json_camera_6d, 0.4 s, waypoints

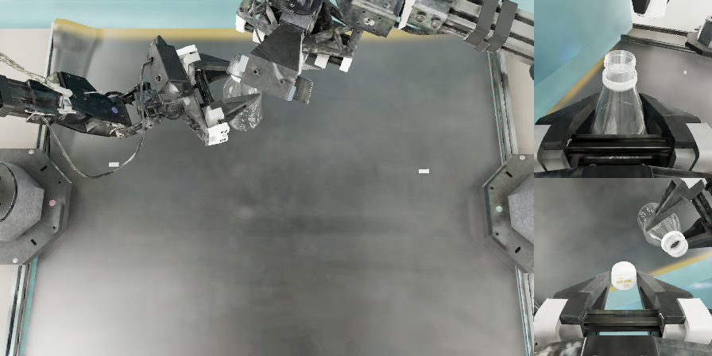R 36 -167 651, -3 24 97, -93 -37 7, 28. L -32 -152 740, 91 -31 26, 38 89 -26, 46. Camera 821, -1 -27 -96
{"right": {"position": [0.036, -0.167, 0.651], "rotation": [-0.378, 0.896, -0.234, -0.926, -0.373, 0.067], "gripper": 0.028}, "left": {"position": [-0.032, -0.152, 0.740], "rotation": [0.151, -0.332, -0.931, 0.375, 0.891, -0.257], "gripper": 0.046}}

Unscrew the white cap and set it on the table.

{"right": {"position": [0.086, -0.163, 0.682], "rotation": [-0.351, 0.906, -0.237, -0.936, -0.348, 0.056], "gripper": 0.000}, "left": {"position": [-0.065, -0.157, 0.722], "rotation": [0.145, -0.331, -0.932, 0.386, 0.887, -0.255], "gripper": 0.036}}
